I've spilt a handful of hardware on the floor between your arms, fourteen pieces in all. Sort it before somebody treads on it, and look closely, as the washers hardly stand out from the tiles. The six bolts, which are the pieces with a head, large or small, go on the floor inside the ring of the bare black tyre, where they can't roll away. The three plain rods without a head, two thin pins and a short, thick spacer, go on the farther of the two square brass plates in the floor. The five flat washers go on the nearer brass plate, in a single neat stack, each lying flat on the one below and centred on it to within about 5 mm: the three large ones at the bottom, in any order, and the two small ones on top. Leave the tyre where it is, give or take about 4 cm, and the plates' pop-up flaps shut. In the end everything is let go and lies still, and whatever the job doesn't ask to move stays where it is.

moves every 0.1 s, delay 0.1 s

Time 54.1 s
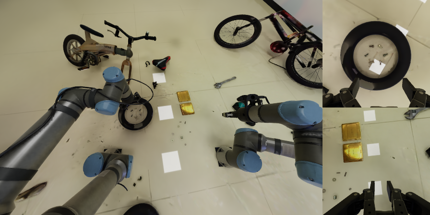C568 R604643286500596527600498504029 L453655311500600500580500559088

R451546469493498500500
R451546469492499500500
R451546469492499500500
R451546469493499499500
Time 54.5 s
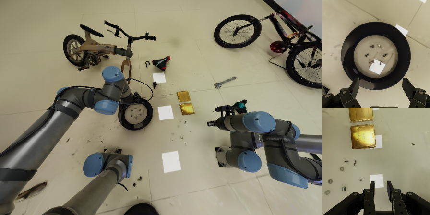C568 R588658276500598519600499506029 L453655311500600500580500559088

R452546469493498499500
R452546468493499499500
R452546469493499500500
R451546469493499500500
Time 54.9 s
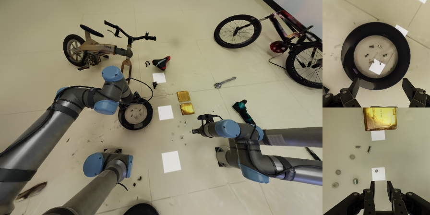C568 R569675266500599510600500507029 L453655311500600500580500559088

R456542471493498499500
R460539473494499499500
R473525482496499499500
R482516489
